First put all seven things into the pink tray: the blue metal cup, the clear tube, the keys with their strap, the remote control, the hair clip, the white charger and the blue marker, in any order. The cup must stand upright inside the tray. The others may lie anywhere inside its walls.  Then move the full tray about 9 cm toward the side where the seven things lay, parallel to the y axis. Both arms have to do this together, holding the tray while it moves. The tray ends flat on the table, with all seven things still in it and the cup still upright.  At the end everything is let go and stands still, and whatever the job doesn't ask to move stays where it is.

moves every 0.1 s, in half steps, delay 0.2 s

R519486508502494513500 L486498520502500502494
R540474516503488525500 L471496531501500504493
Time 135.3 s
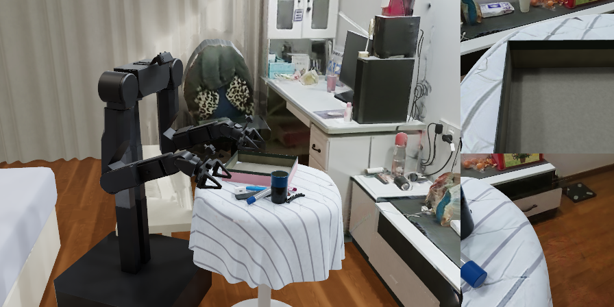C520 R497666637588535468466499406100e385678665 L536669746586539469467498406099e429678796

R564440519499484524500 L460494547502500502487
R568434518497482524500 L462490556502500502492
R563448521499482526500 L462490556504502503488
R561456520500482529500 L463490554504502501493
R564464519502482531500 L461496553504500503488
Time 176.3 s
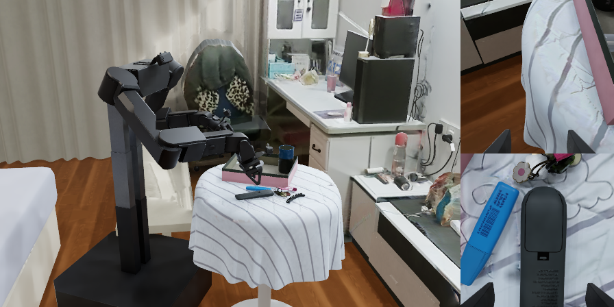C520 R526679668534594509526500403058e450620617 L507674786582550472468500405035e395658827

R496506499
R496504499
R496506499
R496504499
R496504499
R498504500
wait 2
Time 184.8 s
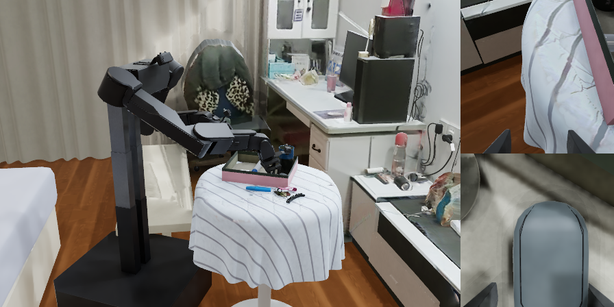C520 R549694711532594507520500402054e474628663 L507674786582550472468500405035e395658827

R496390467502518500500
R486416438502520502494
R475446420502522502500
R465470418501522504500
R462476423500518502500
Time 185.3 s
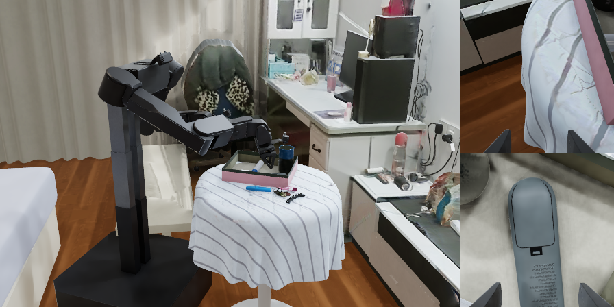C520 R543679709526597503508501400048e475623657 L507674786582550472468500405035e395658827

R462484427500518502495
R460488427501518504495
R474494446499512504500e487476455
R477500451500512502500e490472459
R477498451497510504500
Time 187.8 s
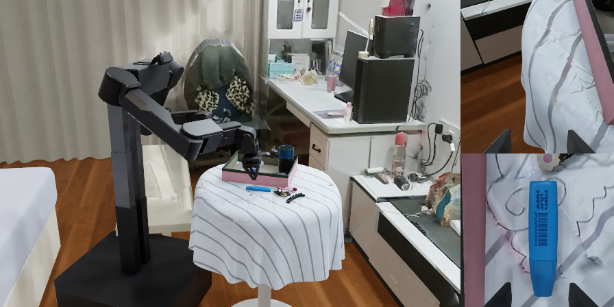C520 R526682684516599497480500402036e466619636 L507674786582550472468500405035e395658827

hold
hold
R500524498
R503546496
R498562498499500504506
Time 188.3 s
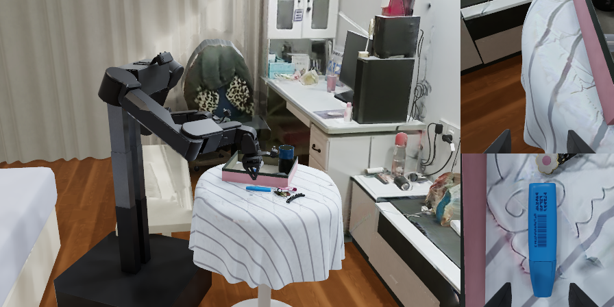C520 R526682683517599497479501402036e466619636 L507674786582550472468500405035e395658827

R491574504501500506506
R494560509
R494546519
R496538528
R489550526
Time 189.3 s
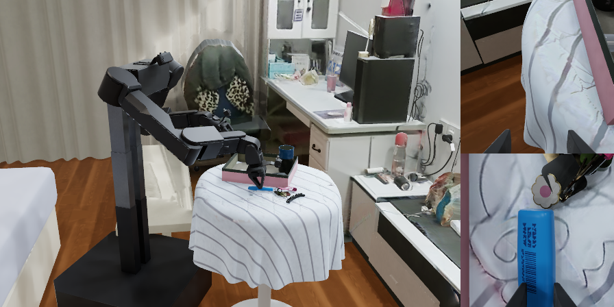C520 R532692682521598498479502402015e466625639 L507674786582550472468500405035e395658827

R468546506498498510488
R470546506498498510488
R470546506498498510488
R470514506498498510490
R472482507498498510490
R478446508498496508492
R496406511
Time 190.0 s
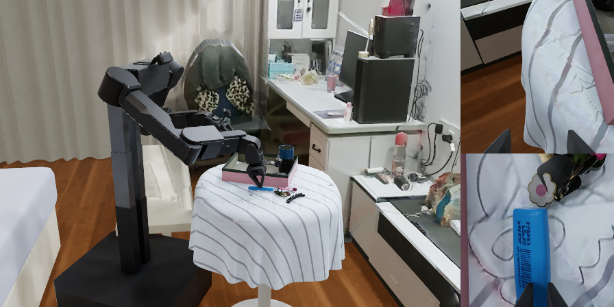C520 R531691681519598497477501403004e466624639 L507674786582550472468500405035e395658827

R513420509499494494500
R504468509499494494500
R486512509
R484518507
R486516507
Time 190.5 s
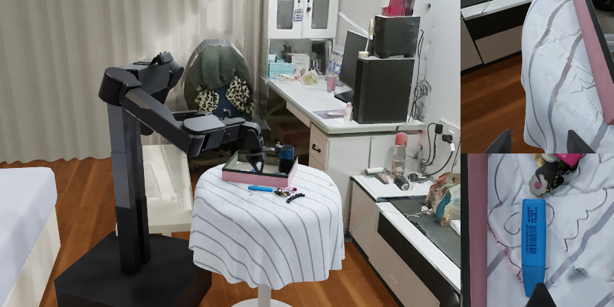C520 R531677681518598496478501402000e468616636 L507674786582550472468500405035e395658827

R486516507
R491514506
R495508503
hold
hold
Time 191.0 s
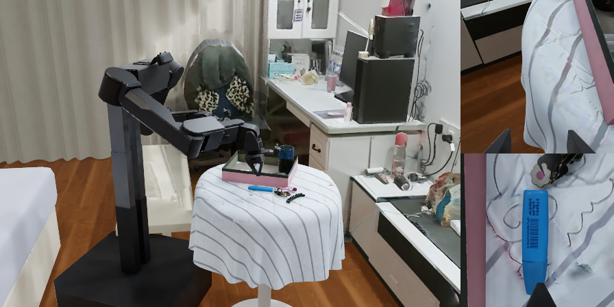C520 R529679682517598497479501402000e467617636 L507674786582550472468500405035e395658827

hold
R497512505500504500540
R494524511500506500540
R497538514502504502532
R506538511502500502512
R512538511
R514534513
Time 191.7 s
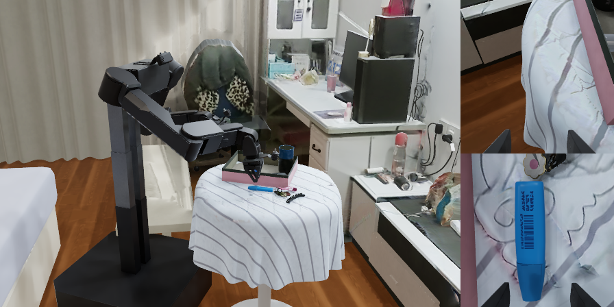C520 R528685681516599496476500403039e466620637 L507674786582550472468500405035e395658827

R509526516
R511518516
R513512517
R511512516
R507512514
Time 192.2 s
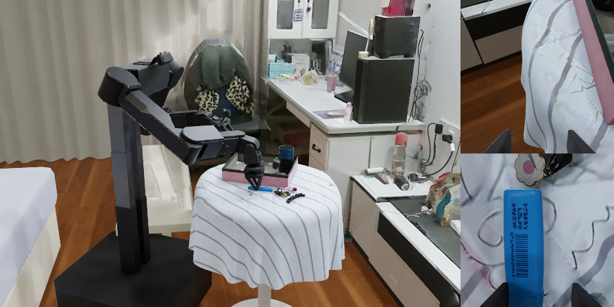C520 R529692681516599496476500403040e466624639 L507674786582550472468500405035e395658827

R505512513
R507510516
R509510518
R507514518
R502512519
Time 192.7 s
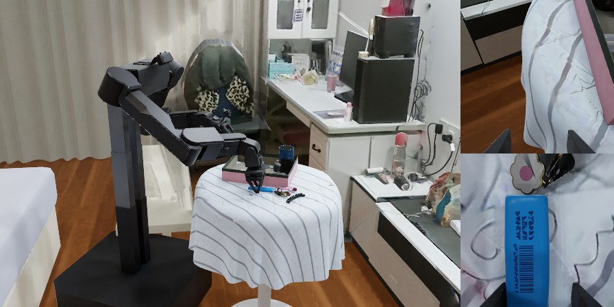C520 R529695680516599496476500403040e466626640 L507674786582550472468500405035e395658827

R498512518
R498512518
R498512518
R498512518
R498512518
R498512518
R498512518
R498512518502500500460
R498512518502500500460
R495512524504498503474
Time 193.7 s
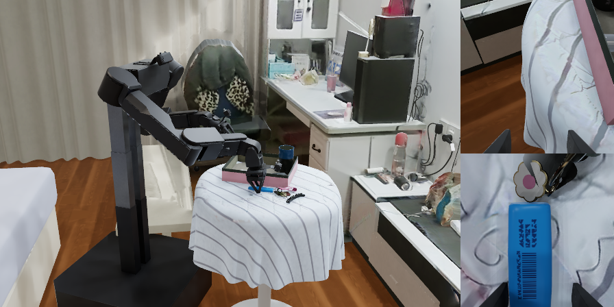C520 R531695680517599496476500403040e466626640 L507674786582550472468500405035e395658827

R495512524502498502478
R495510524502498502478
R493512523502498502478
R495484525
R494458529504498501490
R498424530
R510394522501496496490
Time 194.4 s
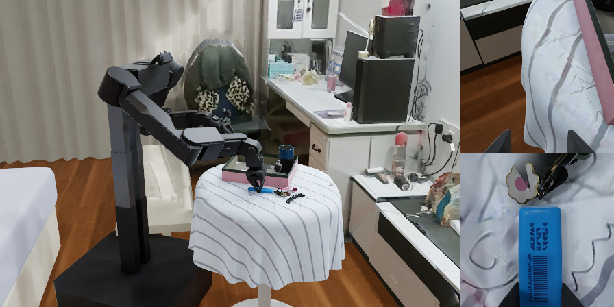C520 R530695680516599496473500404024e466625641 L507674786582550472468500405035e395658827

R523410509500496492490
R523448498498496491490
R507486495
R504490493
R505490493
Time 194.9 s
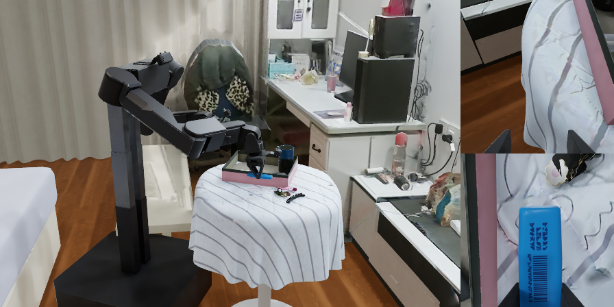C520 R530682685516599497476501403023e469619640 L507674786582550472468500405035e395658827

R505490493
R505490495
R503492495
R503492495
R503492495
R505494497
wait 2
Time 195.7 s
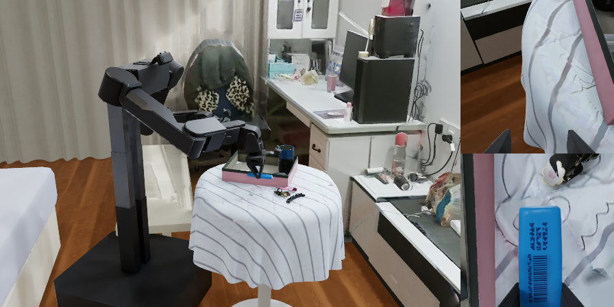C520 R530681684516599496476501403023e469618640 L507674786582550472468500405035e395658827

hold
R497486516500486500490
R491472533500470500490
R488472549500460498490
R487482556500460498490
R480498559500460500490
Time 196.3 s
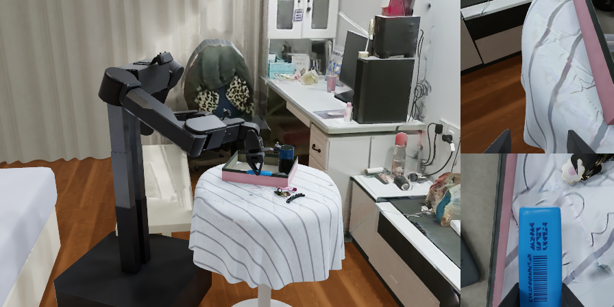C520 R530678688517599499489500401023e470616639 L507674786582550472468500405035e395658827

R481500566500460498490
R484496570500460498490
R485494576500458498490e523478529
R486492583502456498490e526476534
R484492580500456498490
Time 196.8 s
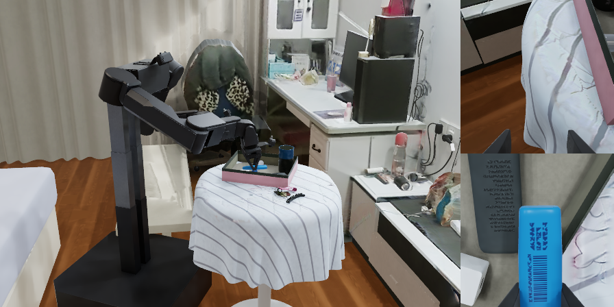C520 R525678700516599504522501402023e471613640 L507674786582550472468500405035e395658827

R484496578500458498490
R482498580500456498490
R484496578500458498490
R487494575500460498490
R487500575500458498490
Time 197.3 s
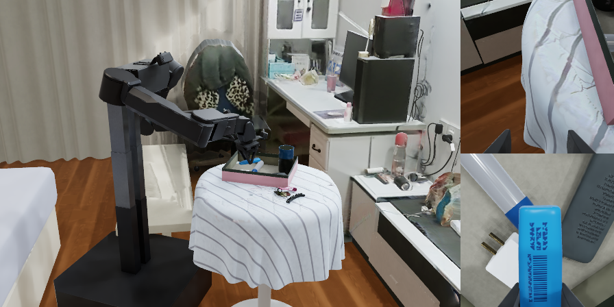C520 R521677716513599511556502417023e475610647 L507674786582550472468500405035e395658827

R490502571501460496490
R490512569499460496490
R493518568499460496490
R494530560498460498490
R496540548498462498490
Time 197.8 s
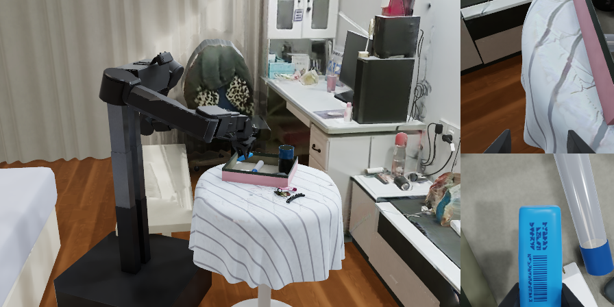C520 R516679731508598516582502443023e479608655 L507674786582550472468500405035e395658827

R500552529498470498490
R502554519498480498490
R497550516498486500490
R490544518500490502490e494540521
R492536521e493540517
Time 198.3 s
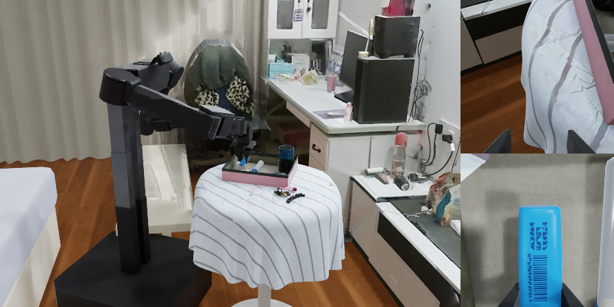C520 R517687736506598517594500467023e481609664 L507674786582550472468500405035e395658827

R491530525
R494516521
R496516520
R492522519
R492526519
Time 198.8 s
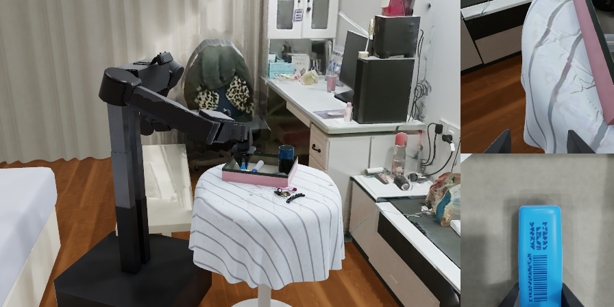C520 R516693736505599516595500469023e480613665 L507674786582550472468500405035e395658827

R491516515500500500515
R489508512500500502515
R489508514500498502514e493522503
R489506514e493522503
R490506518
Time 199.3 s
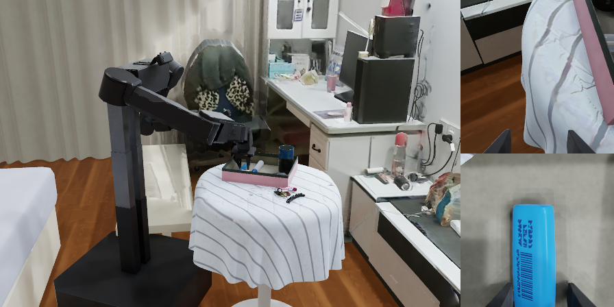C520 R517694737506599516595499469036e480614666 L507674786582550472468500405035e395658827

R493506515
R493504515
R493504513
R496504511
R496502509
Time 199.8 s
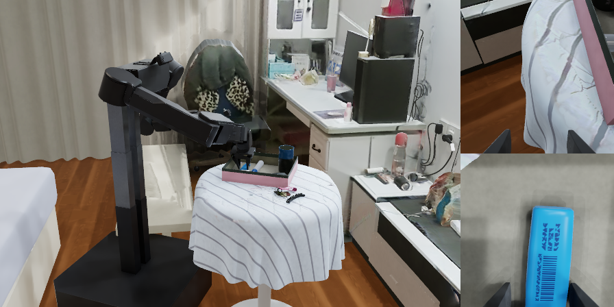C520 R516694738505598517595500469037e480616666 L507674786582550472468500405035e395658827

R498502508
R496502507
R497502505
R497502505
R497502505
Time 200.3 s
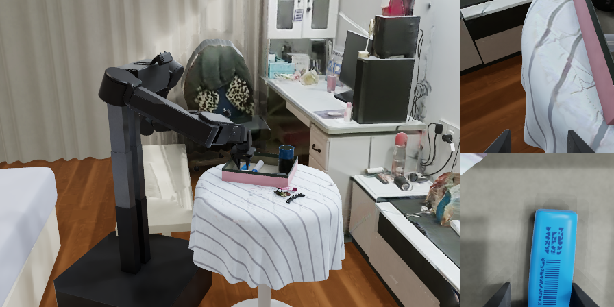C520 R516694738505598516595500470037e479617666 L507674786582550472468500405035e395658827

R497468505502502498500
R497434504502506498500
R502402490509510496500
R519386467510520490500
R533410429506522491500e485468413
R530438422505518493500e482478419
R531464418507518493500
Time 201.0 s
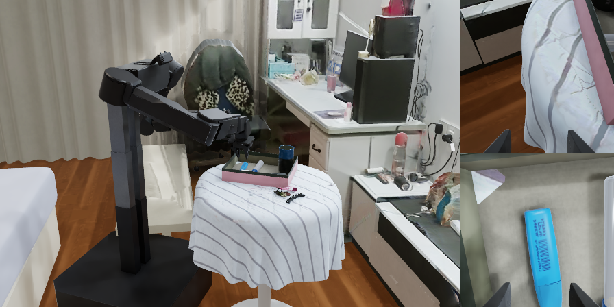C520 R516680739510597520592499460037e479614660 L507674786582550472468500405035e395658827

R532478413505518493500
R537482405504520493500
R537484407505520493500
R535486407505520493505
R535488405504522493505
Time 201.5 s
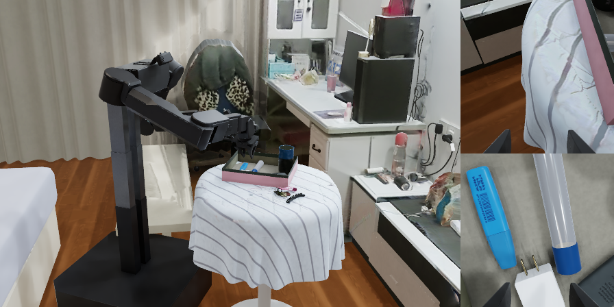C520 R521675723516596524585499448037e474612646 L507674786582550472468500405035e395658827

R533490405504520493500
R533488409504520493500
R531492404503520495500e464508448
R531494404505522495500e461510449
R529500404507524495500
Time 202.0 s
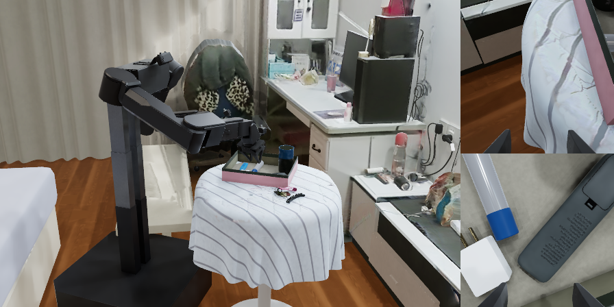C520 R528673707525593527577497436041e468612635 L507674786582550472468500405035e395658827

R530500400505522497500
R532494400505522495500
R532496400505524495500
R526498399505524497500
R526500401505522497500
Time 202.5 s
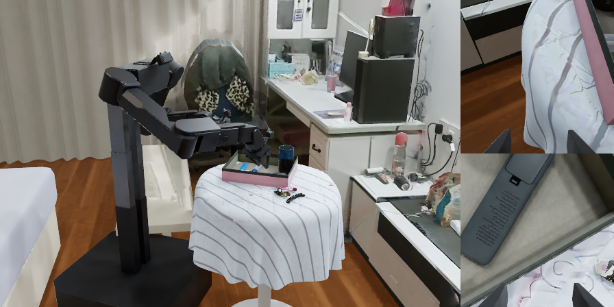C520 R536673690534590528567498426041e462614627 L507674786582550472468500405035e395658827

R516498428502516498500
R515500434502516500505e479508482
R518500442504514499505e483510484
R519504436505516497500
R514502442500512498500
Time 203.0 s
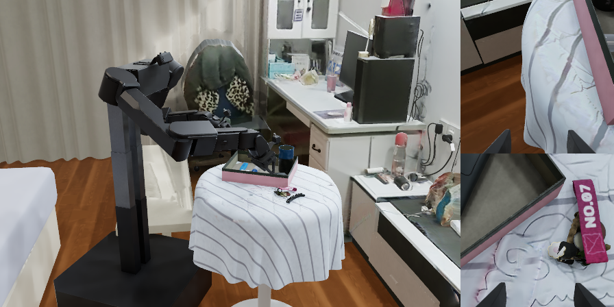C520 R540673679539588527559499419043e458614623 L507674786582550472468500405035e395658827

R512506451498510500500
R514510462498510498500
R512512470500508498500
R509512477500506500500
R510508482
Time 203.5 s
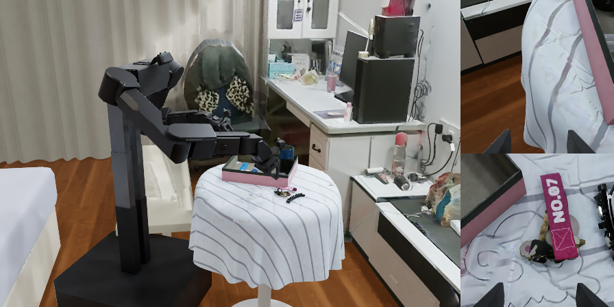C520 R544676672542587526553501415046e457616623 L507674786582550472468500405035e395658827

R512504490500504498500
R513506495
R509504494500504498500
R506498491
R504494493
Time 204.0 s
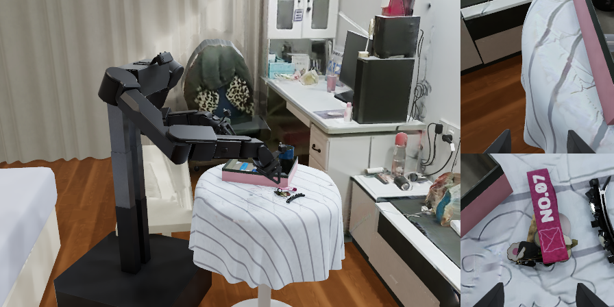C520 R546680670543586526550501413046e457618624 L507674786582550472468500405035e395658827

R503492495
R504492493
R503492495
R503492495
R504492493
R504494493
R504494493
R501496494
R501496496
R500496498
hold
R501498496
R501498496
R501498496
R501498496
R501498496
hold
R501498496
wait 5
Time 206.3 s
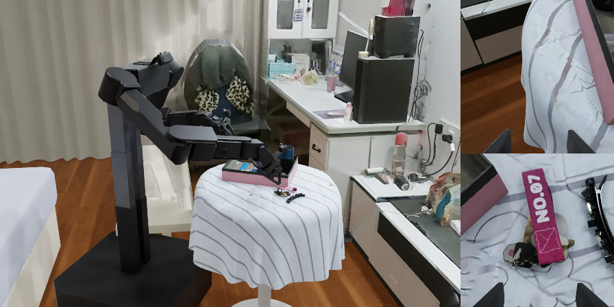C520 R546680669544586525549501413046e458618624 L507674786582550472468500405035e395658827

hold
R514520501500498502500
R529538500
R534554503
R525558529
R515552536
R510550531
